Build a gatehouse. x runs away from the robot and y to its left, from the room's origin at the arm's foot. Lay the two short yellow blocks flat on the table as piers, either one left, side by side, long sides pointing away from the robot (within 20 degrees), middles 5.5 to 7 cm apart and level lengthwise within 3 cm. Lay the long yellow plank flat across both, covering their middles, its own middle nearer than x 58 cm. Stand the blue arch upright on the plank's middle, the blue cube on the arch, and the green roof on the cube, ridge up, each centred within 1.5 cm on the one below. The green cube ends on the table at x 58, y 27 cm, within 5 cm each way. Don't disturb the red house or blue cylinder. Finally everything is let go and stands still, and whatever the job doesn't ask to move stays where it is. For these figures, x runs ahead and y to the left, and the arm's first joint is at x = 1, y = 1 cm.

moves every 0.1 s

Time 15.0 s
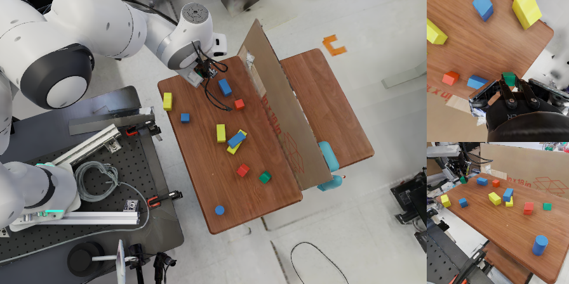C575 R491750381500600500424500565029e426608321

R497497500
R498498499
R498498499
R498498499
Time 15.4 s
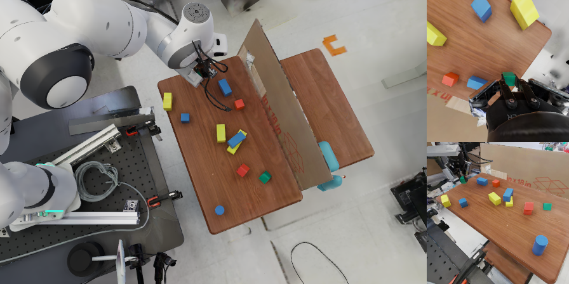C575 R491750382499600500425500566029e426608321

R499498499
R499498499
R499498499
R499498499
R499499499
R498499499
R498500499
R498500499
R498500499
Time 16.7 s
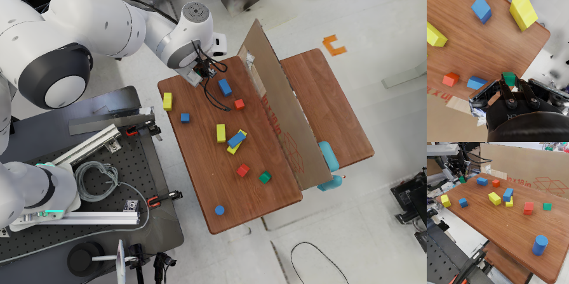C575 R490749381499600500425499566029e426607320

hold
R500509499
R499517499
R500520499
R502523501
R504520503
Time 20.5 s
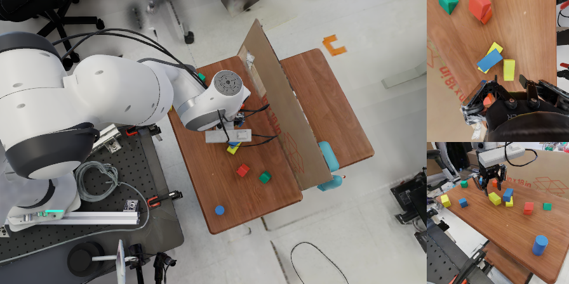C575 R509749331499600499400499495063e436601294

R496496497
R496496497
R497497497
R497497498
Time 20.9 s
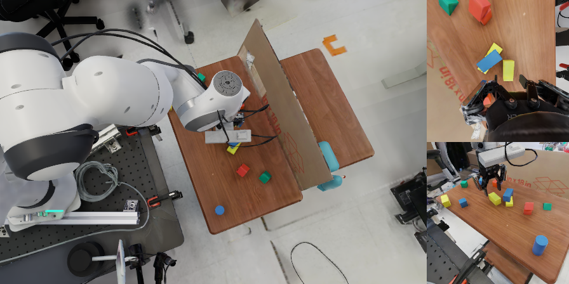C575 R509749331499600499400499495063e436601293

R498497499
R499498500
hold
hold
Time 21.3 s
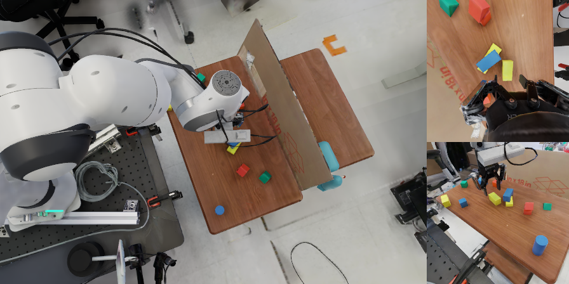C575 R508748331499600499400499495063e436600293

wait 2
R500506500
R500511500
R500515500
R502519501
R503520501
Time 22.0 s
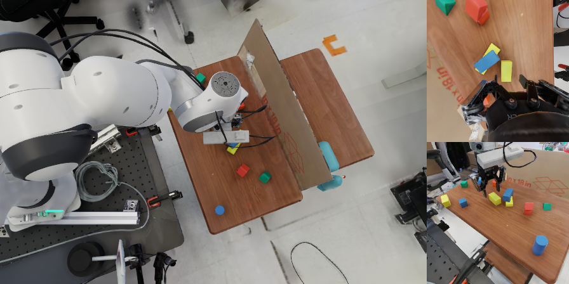C575 R507749330499600499400499495063e436600293

R504519501
R505517501
R506515500
R507512500
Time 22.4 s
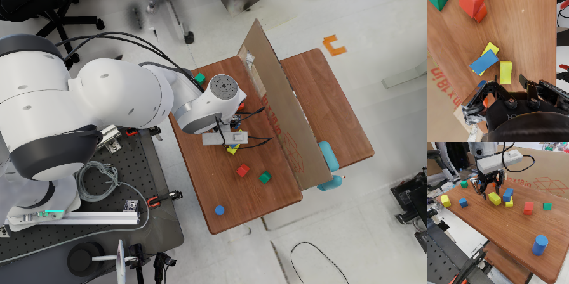C575 R506753330498600499400498494063e437602293

R508510500
R508509500
R508508501
R508508501500501499460
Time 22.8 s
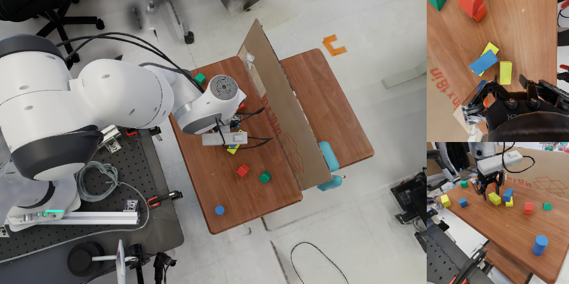C575 R506753330498600499400498494063e438602293

R508508501500501499460
R507508501500501499460
R506506501500500499460
R504504501500500499460
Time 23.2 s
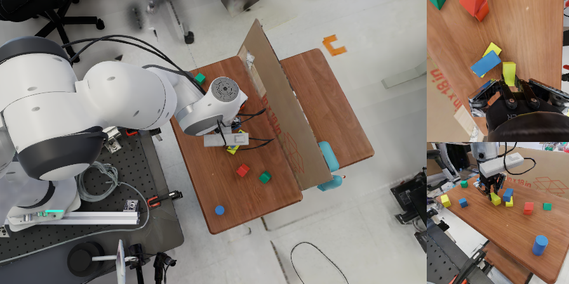C575 R508755330499600500400499494030e439604294

R502501501500500500470
R500494501500514500471
R498486500500527500471
R495477501500538500471
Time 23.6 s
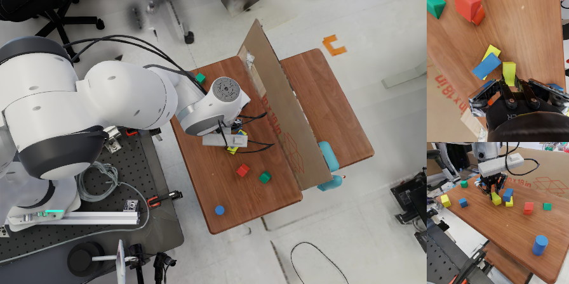C575 R509755330500600500400500509029e438604294

R492469502500543500490
R486463502500546500490
R479461501500547501490
R468467498500547502490
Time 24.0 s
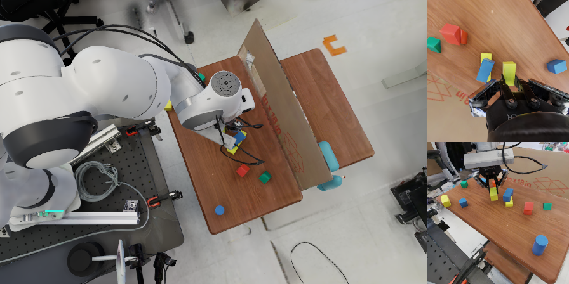C575 R510749332502600500411502546029e435601297

R460475496500547503490
R456487495500547503490
R456496495501547502490
R463504496501542501490
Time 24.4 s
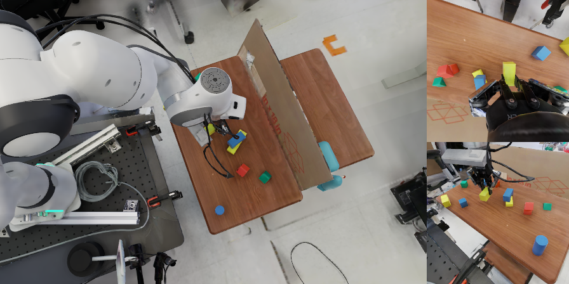C575 R502747332500600499445501584029e429597301

R469509496501537501490
R477505496501525501490
R485501496501515501490
R490498497501508500490
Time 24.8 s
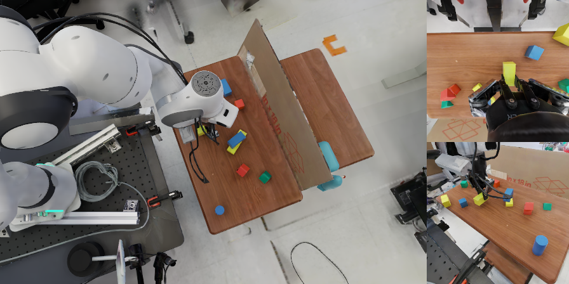C575 R497750331500600500465500594029e428597303

R491496497500505500490
R491496498500503501490
R490496499
R491496499
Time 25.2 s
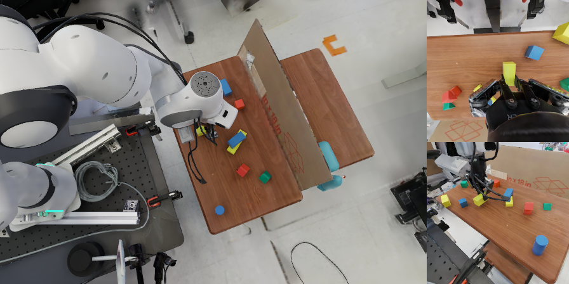C575 R497750331500600499468501595029e428597304

R493495499
R495495499
R497495499
R499496499
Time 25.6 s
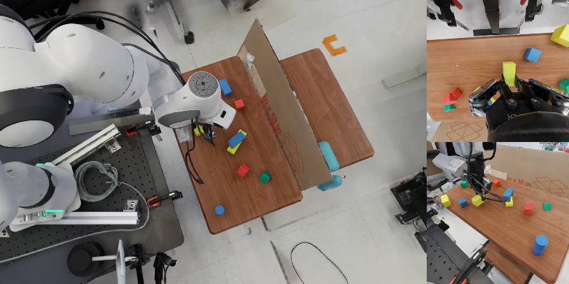C575 R495749331499600500469500595029e427596303

R499498500
R500499500
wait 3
R499509500
R499517500
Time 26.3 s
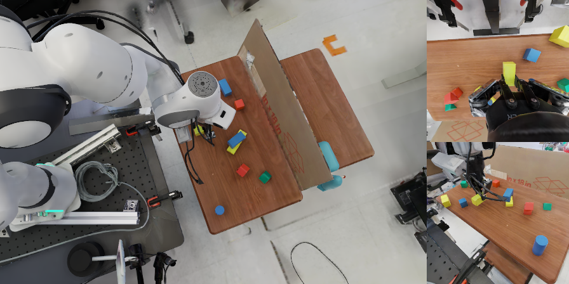C575 R495749331499600500469500595029e427596303

R499521501
R501524501
R503521503
R506517505
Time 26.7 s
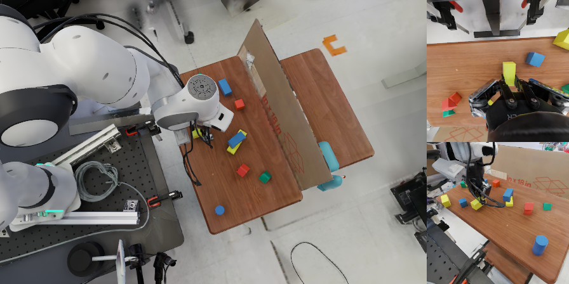C575 R493753329498600498469501595029e428597304

R507512506
R509509506
R509508506
R509508506
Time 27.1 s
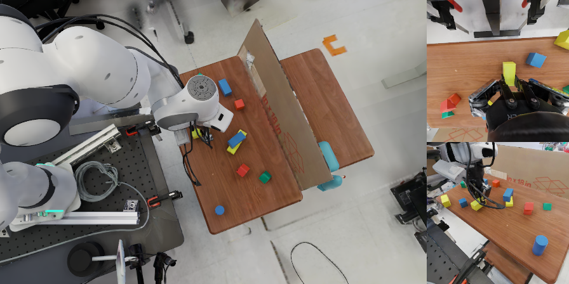C575 R493753329498600499469501595029e429598304

R508508506502500498529
R507508505502500498529
R505506503501500499529
R504504500501500500521
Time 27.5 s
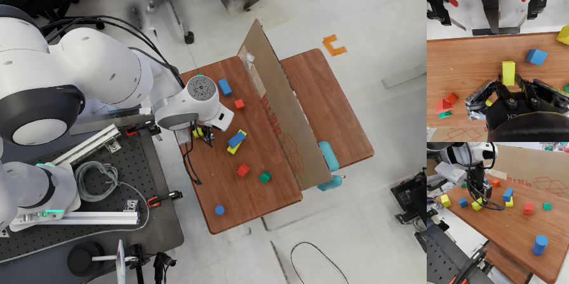C575 R494755331500600500470500595050e430599305

R502493499500500500512
R501484499
R498466500500495500500
R494451501500492501500
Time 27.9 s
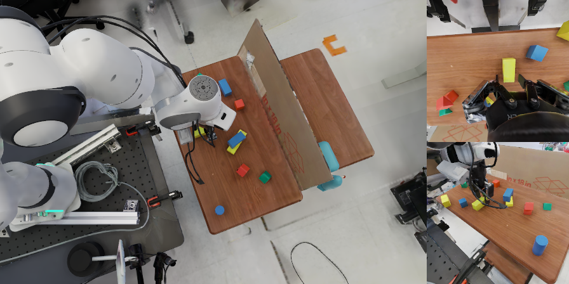C575 R497753332501600501469499595058e429599304

R479449509499480501500
R464453515499470501500
R449467521498463501500
R440479524498460502500
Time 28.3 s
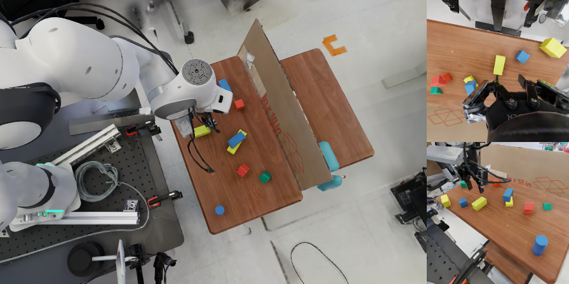C575 R493743338501600502449499586058e424592302

R438489523497459502500
R441494523497458501500
R444498522498458500500
R447500523498458499500
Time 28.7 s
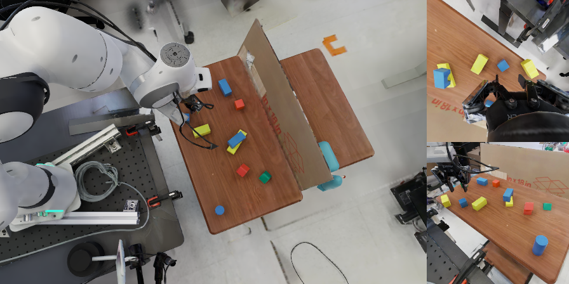C575 R476744350498600501416498555058e420590303

R449504522499458501500
R450507522500458503500
R460509516500462503500
R471512509500467502500
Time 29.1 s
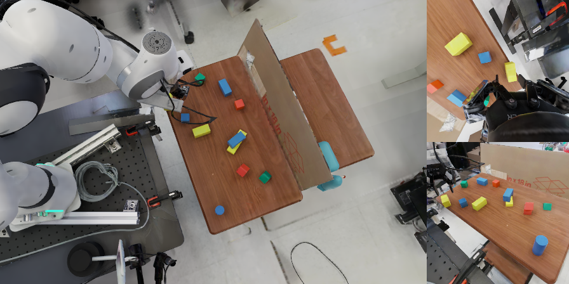C575 R463746359495600501402495519058e419590305

R484510500499478501500
R492506494499487500500
R497502493499493499500
R499500494499496499500
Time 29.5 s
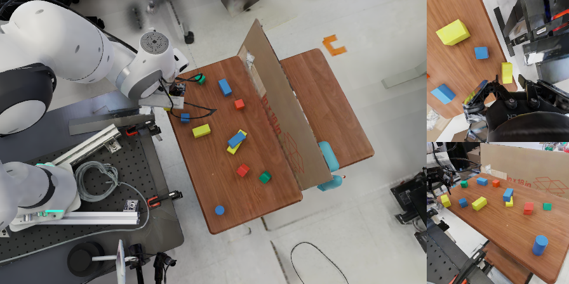C575 R460748359494600500400494507058e420591305

R499499495499497499500
R498499495499497499500
R498499495
R498499495
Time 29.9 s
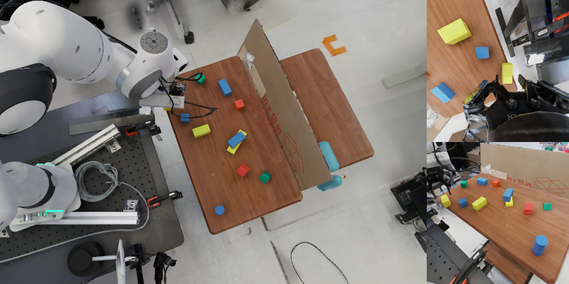C575 R460749359494600500400494504058e420591305

R498498496
R499498497
R500497498
R500497499
R501497499
R501497499
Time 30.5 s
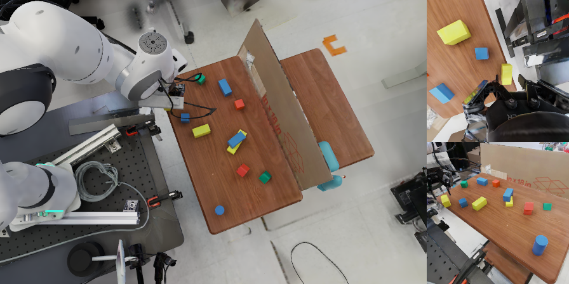C575 R459749358494600500400494503058e420591305

R500498499
hold
hold
hold
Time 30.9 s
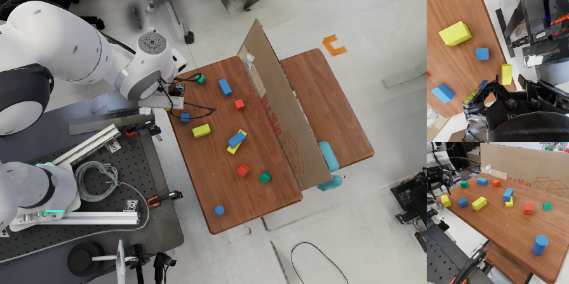C575 R460748358495600500400495504058e420591305

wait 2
R500505500
R500510500
R500515500
R500519502
R500520503
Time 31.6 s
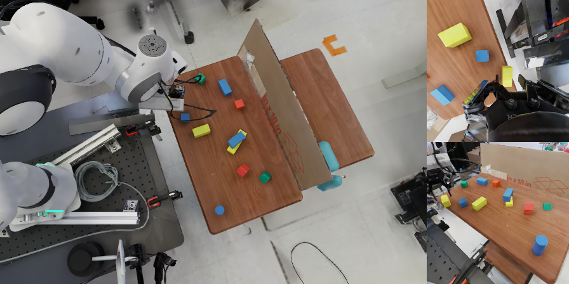C575 R460750357495600499400495503058e420591305

R500520504
R500518505
R501516506
R502513507
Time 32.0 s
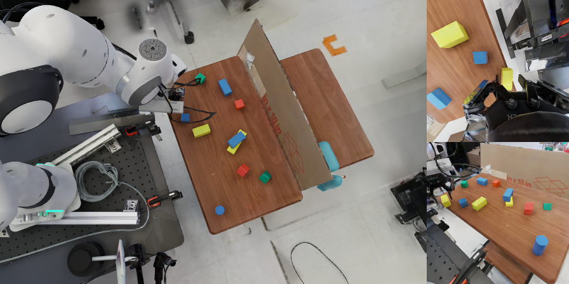C575 R459753356495600499400495503058e422593306

R503511507
R503509507
R503508508
R503508508500501500460
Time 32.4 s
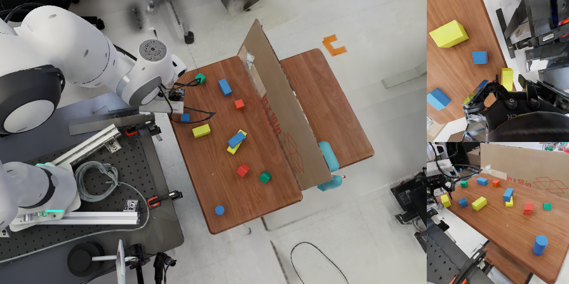C575 R459753356495600499400495503056e422594307

R503508507500501500460
R502507505500501500460
R501504502500500500460
R501501500500500500466
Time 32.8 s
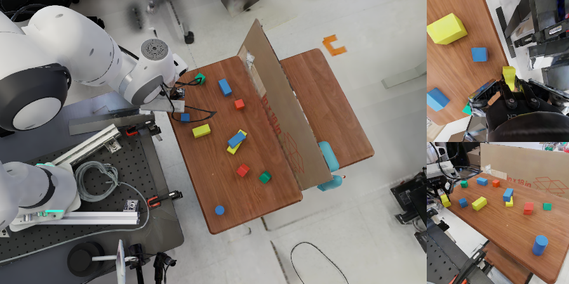C575 R460755358495600500400495503028e423595308

R500500499500500500471
R500491499500502500471
R500482498500505500471
R512469485499517498490
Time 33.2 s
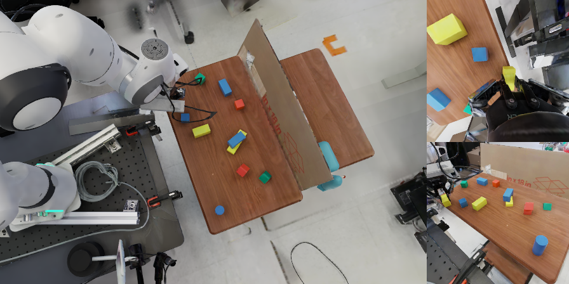C575 R460755358495600500400495507028e423595308

R523456471499527496490
R534452452499535496490
R538452439499539498490
R538460431499541500490
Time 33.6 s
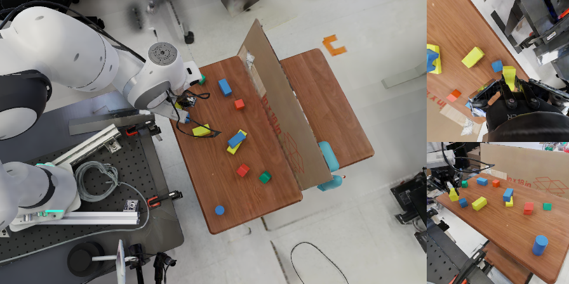C575 R474745348501600500408501539028e420590303

R539467428499542501490
R539479429500542502490
R538487432501541502490
R536503440501541503490
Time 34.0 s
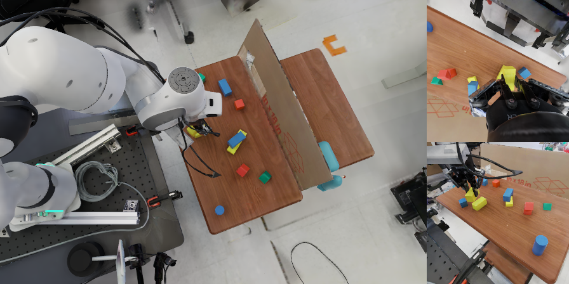C575 R487741329502600499428502570028e420587296

R534516447501541503490
R523526466501537503490
R513532482501532503490
R505524496502521502490
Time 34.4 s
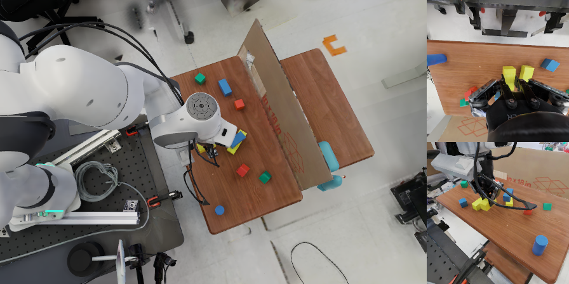C575 R496747314500600498462502592028e426591295

R501514503502512501490
R500505504502506501490
R499499505502503501490
R498497504502502501490
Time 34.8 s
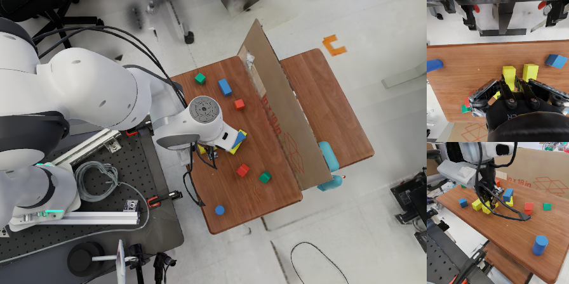C575 R497750314500600499468501595028e429594296

R497497504
R496497503
R496497502
R497497501
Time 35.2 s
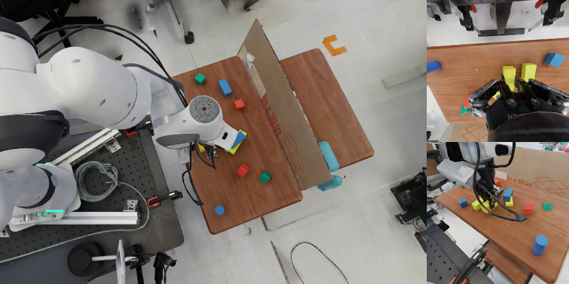C575 R497750315500600500470500595028e429594296

R498497499
R498497498
R498497498
R498497498
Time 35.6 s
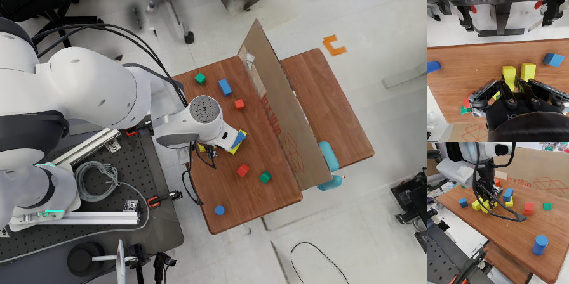C575 R496750315500600500470500595028e429594296

R499498498
R499499499
hold
hold
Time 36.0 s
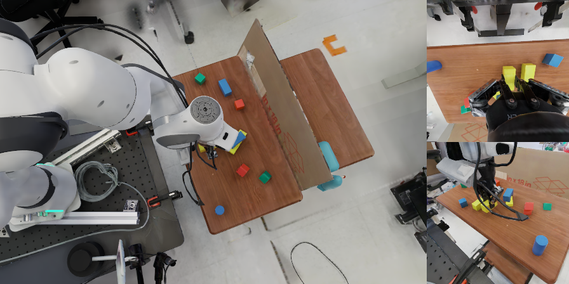C575 R496749315499600500469500595028e428594295

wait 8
R499507500
R499515500
R499520500
R501523500
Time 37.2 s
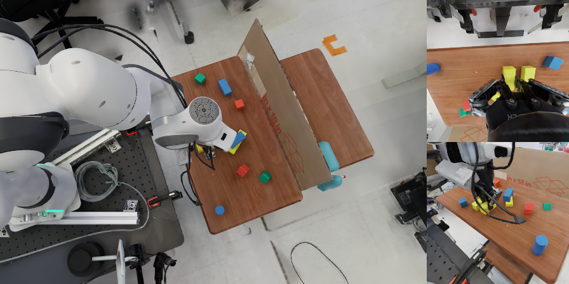C575 R495751315498600500469499595028e429594295

R504520500
R505517500
R507512501
R508509502
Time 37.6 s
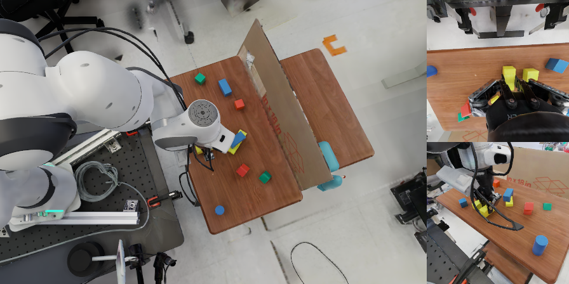C575 R494754314498600500469500595028e430596296

R508508502
R508507502
R507507502
R506506501
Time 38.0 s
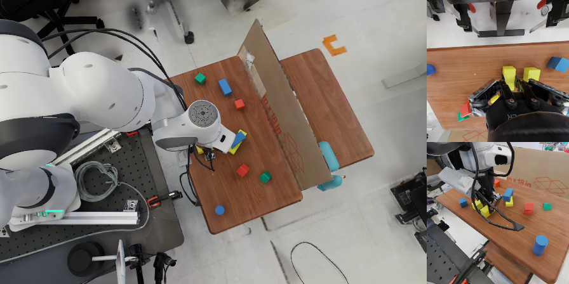C575 R495755314499600500469500595028e431597296

R504504501500500499516
R502502501500500500516
R500501500500500500516
R499500500500500500509
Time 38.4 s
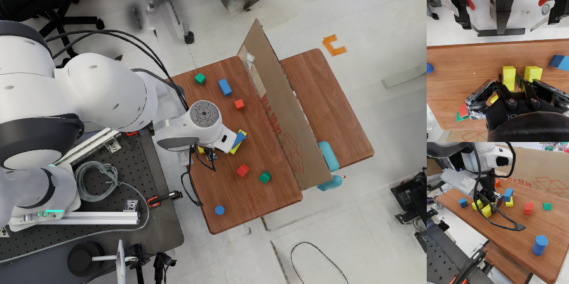C575 R496756315499600500469500595043e432598296

R499492500
R499483500
R501464501500497500500
R502447501500494500500
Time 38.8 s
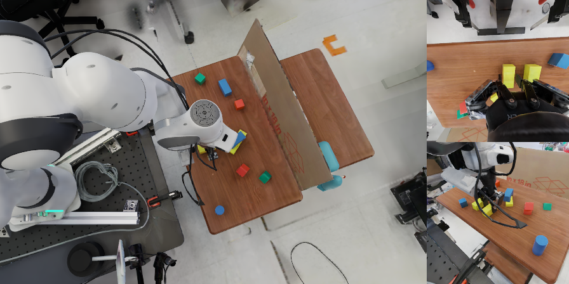C575 R497753315501600501468499595044e431597296

R518444508499485501520
R534449514499476502520
R550466518498470502517
R560484521498467502507
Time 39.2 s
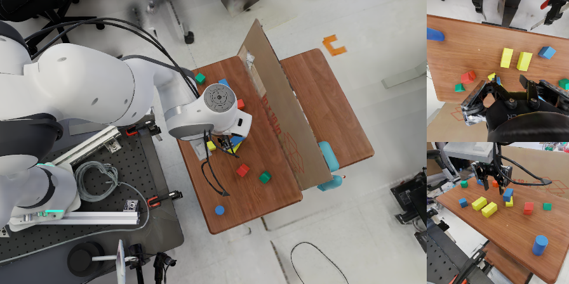C575 R508739321501600502448499585064e429594294

R562503521498466501500
R562517521497466501500
R549525516497470502500
R536526511497474502500
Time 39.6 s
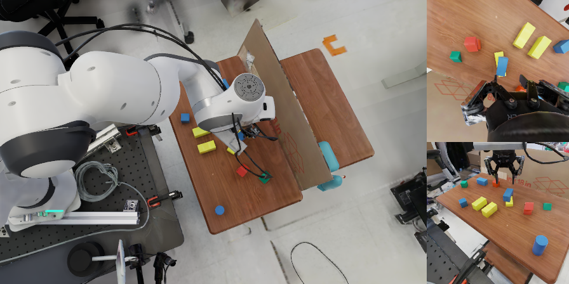C575 R524741327501600502424500565064e437602294

R522518505497482502500
R512509501497490502500
R506501499497495501500
R502497498498497501500
